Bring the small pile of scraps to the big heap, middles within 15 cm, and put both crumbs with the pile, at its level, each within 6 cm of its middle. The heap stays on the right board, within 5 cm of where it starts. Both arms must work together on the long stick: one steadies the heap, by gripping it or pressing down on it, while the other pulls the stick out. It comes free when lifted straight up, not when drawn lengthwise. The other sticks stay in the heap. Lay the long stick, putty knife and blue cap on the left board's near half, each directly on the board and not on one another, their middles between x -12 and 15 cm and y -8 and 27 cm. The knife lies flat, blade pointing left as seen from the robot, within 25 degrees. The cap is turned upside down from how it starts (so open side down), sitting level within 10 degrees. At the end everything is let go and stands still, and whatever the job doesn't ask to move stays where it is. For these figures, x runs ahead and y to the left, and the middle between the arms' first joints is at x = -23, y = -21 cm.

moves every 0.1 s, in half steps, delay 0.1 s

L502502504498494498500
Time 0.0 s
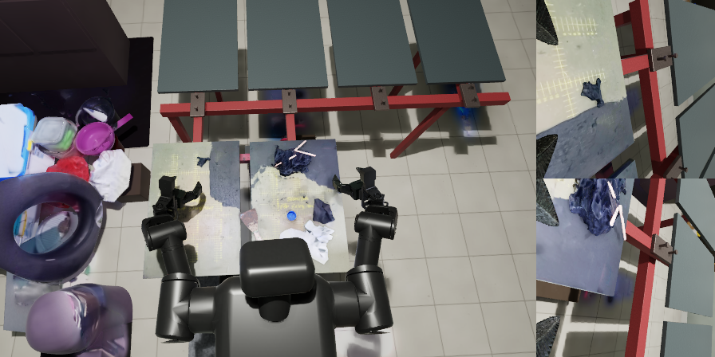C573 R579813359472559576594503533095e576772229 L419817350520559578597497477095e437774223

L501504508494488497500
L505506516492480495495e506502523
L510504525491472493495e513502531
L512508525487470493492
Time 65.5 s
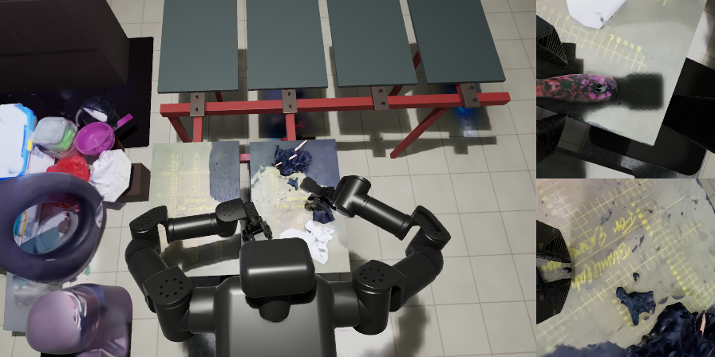C573 R544834327471594518550499586020e616735270 L492835284510597476408499460057e408745274

R498512496
R498510496
R500510498
R500510498
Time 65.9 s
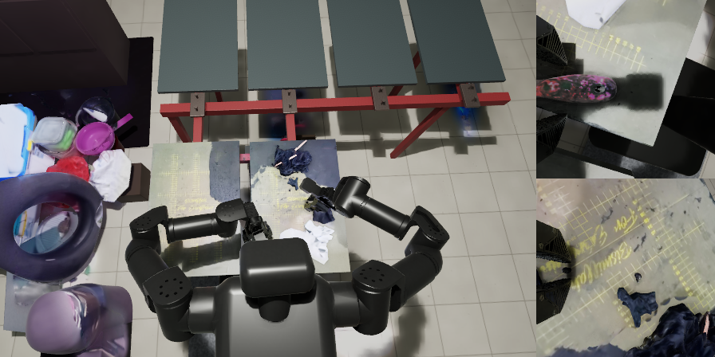C573 R544836327471594518550499586020e615736270 L493835284510597476408499460057e408745274

R498512496
R498512496
R500500500
R500500500500500500500
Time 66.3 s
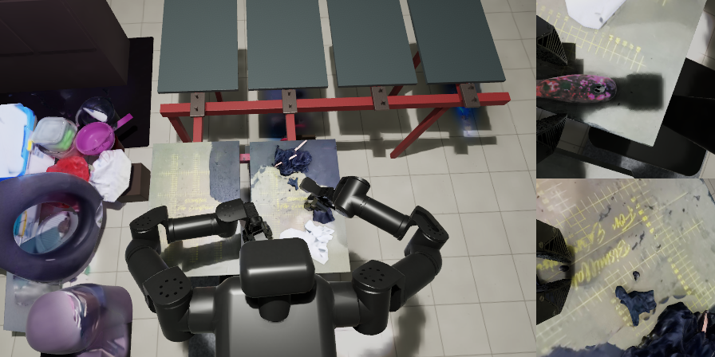C573 R544836328471594518550499586021e615736270 L493835284510597476408499460057e408745274

hold
hold
R502502498500500500479 L500500500500500500460
R502502498500500500479 L500500500500500500460
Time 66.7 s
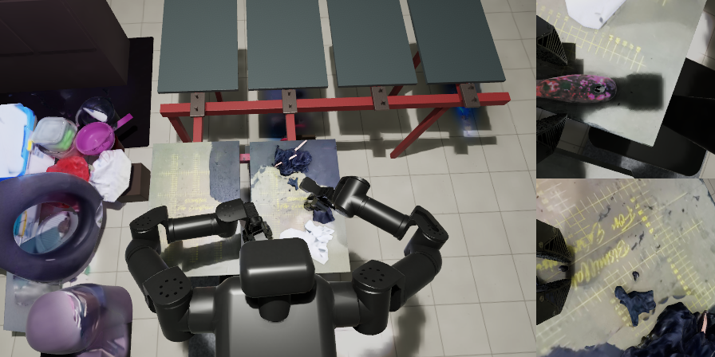C573 R543836328471594518550499587018e615736270 L493835284510597476408499460054e408745274

R502502498500500500486 L500500500500500500460
R502502498500500500494 L500500500500500500478
R502502498500500498494 L500500500500500500481
R502502498500500498494 L500500500500500500481
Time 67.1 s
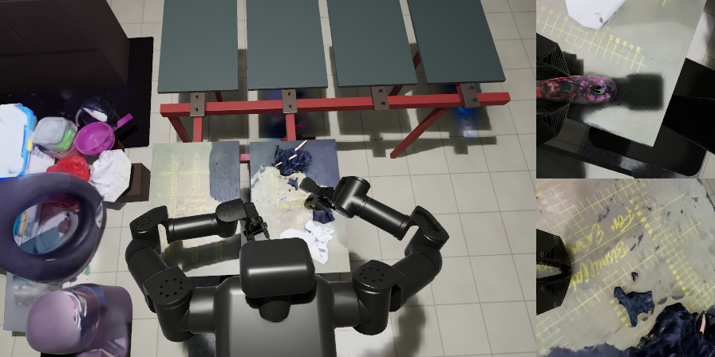C573 R543836328470594519550499587007e615736270 L493835284510597476408499460030e408745274

L500500500500500500481
R502482500 L500468500
R502462500 L500436500
R498468504 L504448504
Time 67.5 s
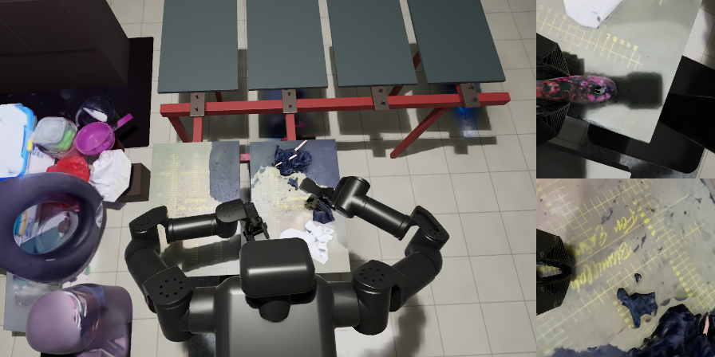C573 R544834327471594518550499587007e615735270 L492832283509596475408498460030e408745274

R497482510 L503478508
R498496502 L498496504
R498496502 L500496502
R498496502 L500496502
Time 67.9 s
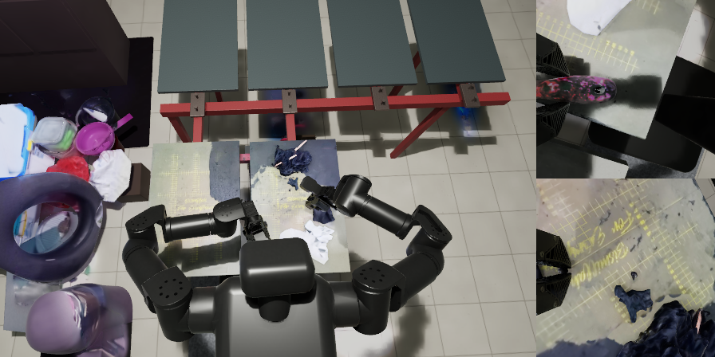C573 R544832328471594518550498587007e616734270 L493828283510597476408499461030e407743274

R498496502
hold
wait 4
R495500512500494502494 L492500499500494500490
R492498525498490502494 L484500499500488500490
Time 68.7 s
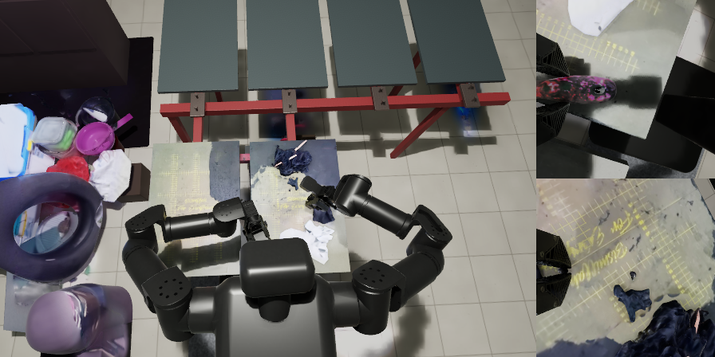C573 R543831328471594518549499587007e616734271 L492827284510597476408499460030e406743274

R488496549500480500494 L468502495500478500490
R478494566500472500494 L461502492500470500490
R478496566500474498494 L453500490500466500490
R481500561502478498494 L453500488500464498490
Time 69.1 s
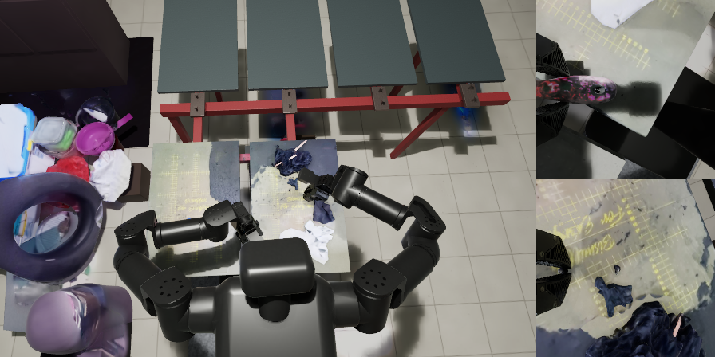C573 R540831337467594511535501594007e612732278 L486827284513597479417499444030e399742268

R486514539500484500494 L451500488498464500490
R496530522500492500494 L453500488498464500490
R499528508 L455500490500466498490
R500520498 L453502488500466500490
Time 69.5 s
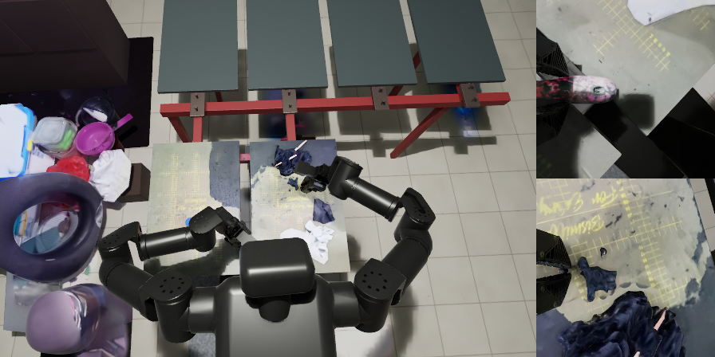C573 R538833345466594509527500596007e607732283 L476827283519597483434500425030e390738259

R500514496500500498515 L453502488498464500490
R502510496500500498515 L455500488498464500490
R500508498500500500513 L451500490500464500490
R502506498500500500506 L453500490500464500490
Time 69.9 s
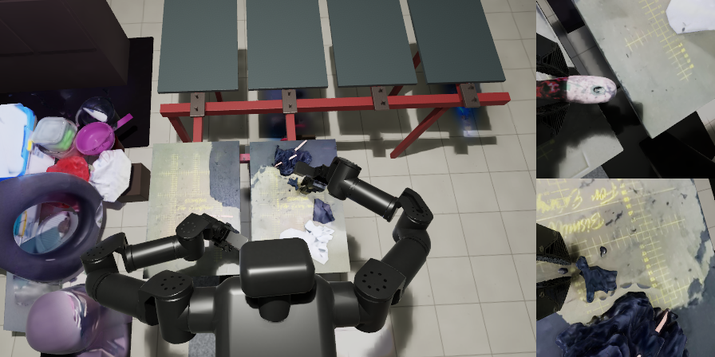C573 R538835345466594509527500596017e606733283 L466827281523597489456500410030e384733250

R502488498 L451500490500464500490
R502470498 L453500490500466500490
R504446500500498500510 L455502490500468502490
R508430501500500500510e521480494 L459502492500472500490
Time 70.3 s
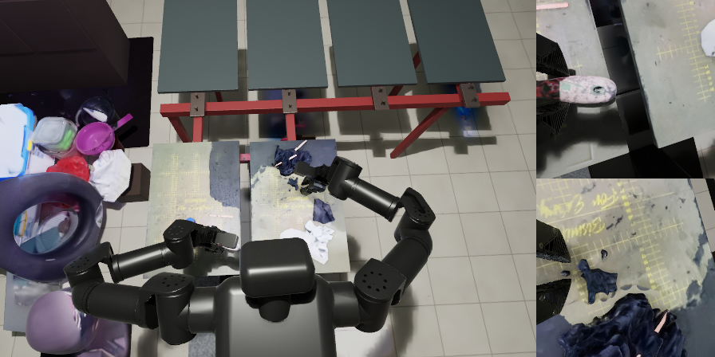C573 R538831343466594508526501597021e607732283 L457827280525597495481500402030e379727242

R508440505502500500508e517486491 L470500493500480500490
R508444501502500500526 L472508496500484502490
R517440491500500498524 L478514496500484500490
R516436499502500500518 L476516496500484500490
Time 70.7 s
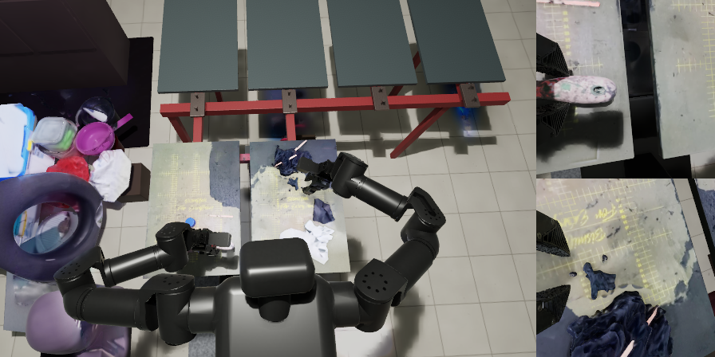C573 R540819342467594508526501597041e611727282 L451827279526597499496500400030e377722239

R518440502502500500524 L480528496500490500490
R518444496500500500518 L488538497498494500490
R512462501502500500514 L492534495
R506486505502500500505 L501524494e507520495
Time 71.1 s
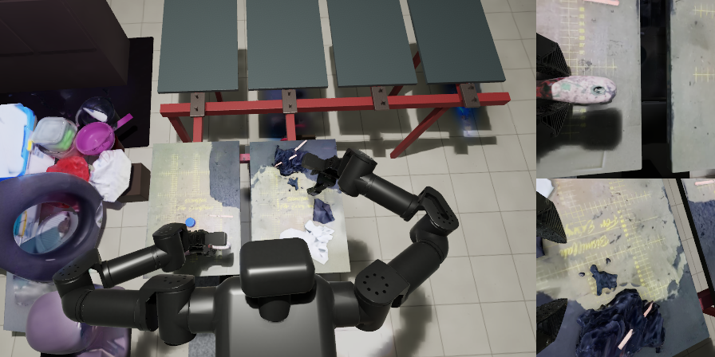C573 R543808342466594508526501597067e615722280 L447832279526597501503500400030e376722237

L502514496500500500526e505514492
L500508496500500500526
L500504496500500500522
L500504498500500500509
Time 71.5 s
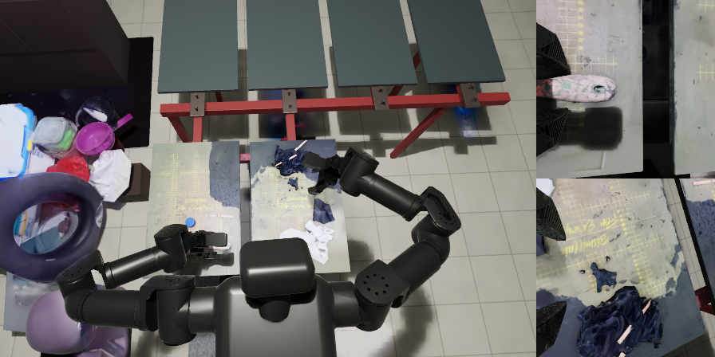C573 R543807342466594509526501597070e616721280 L448834279526597501503500400048e377724237

L500484498
L498462500
L488442499500500500506
L478434502502500500506
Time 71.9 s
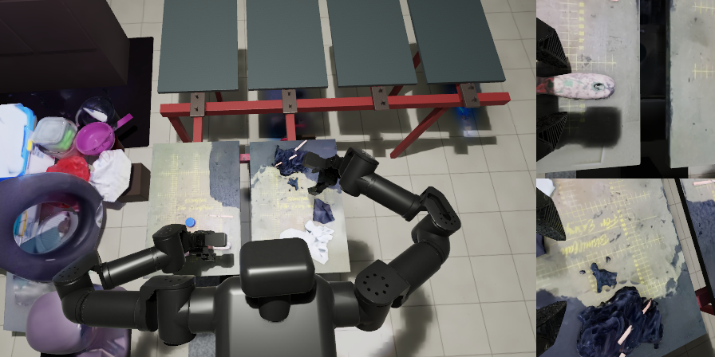C573 R543807342466594508526501597070e616721280 L447830278526597500503499400054e376720236

L474434504502502500505
L464440503502502500515
L454450500502500502513
L452460500502500502510
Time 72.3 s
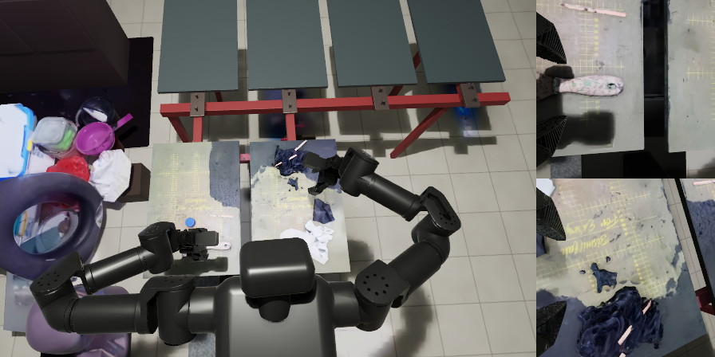C573 R543807342466594508526501597070e616721280 L441817277526596500503499400065e373707233

L462468501
L474480502
L478486502500498502509
L480486500500498500509
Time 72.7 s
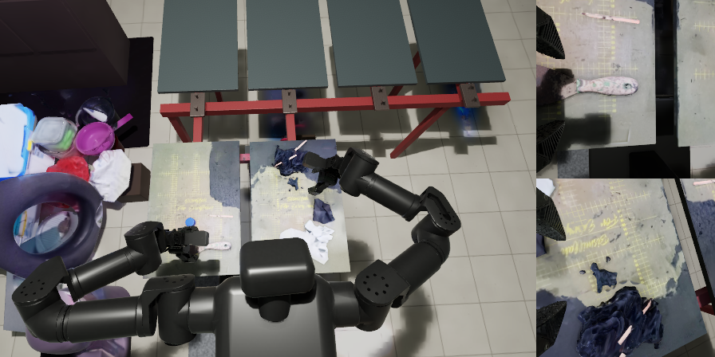C573 R543807342466594508526501597070e616721280 L435812277526597500503500400072e373696229

L480486502500500500507
L482490500
L484490501
L484490501
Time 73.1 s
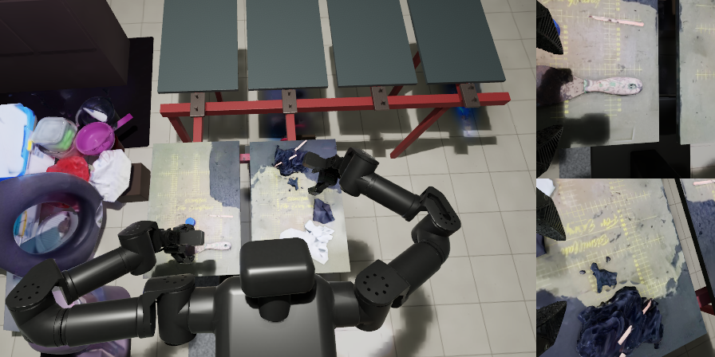C573 R543807342466594508526501597070e616721280 L432809277526596500503500400080e373691227

L484492501
L486492499
L490496499
L494500499
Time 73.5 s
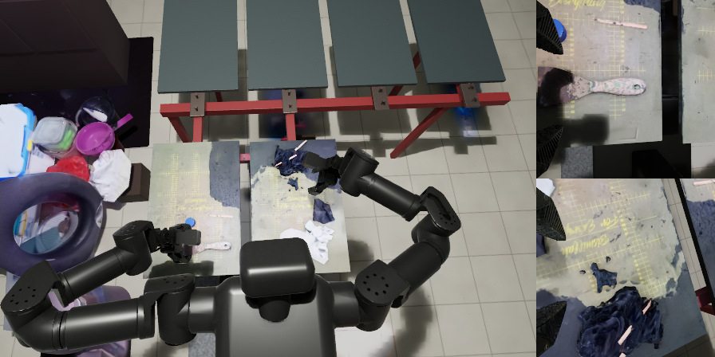C573 R543807342466594508526501597070e616721280 L429807277526597501503500400080e373688226

hold
hold
hold
hold
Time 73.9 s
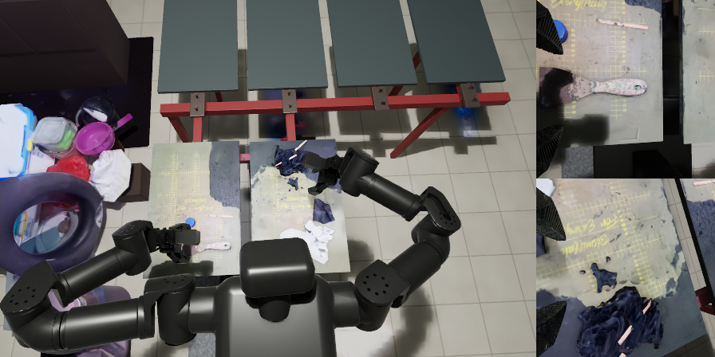C573 R543807342466594508526501597070e616721280 L429807277526597501503500400080e373688226

hold
hold
hold
hold
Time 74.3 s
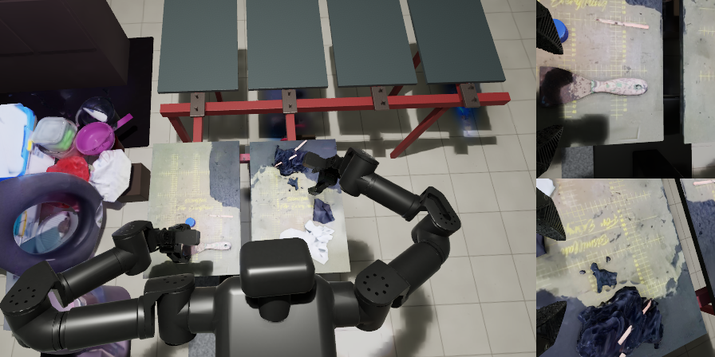C573 R543807342466594508526501597070e616721280 L429807277526597500503500400080e373688226

hold
hold
hold
hold
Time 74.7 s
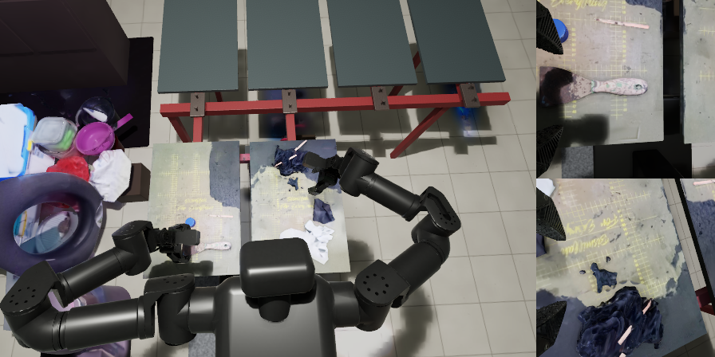C573 R543807342466594508526501597070e616721280 L429807277526597500503500400080e373688226

done
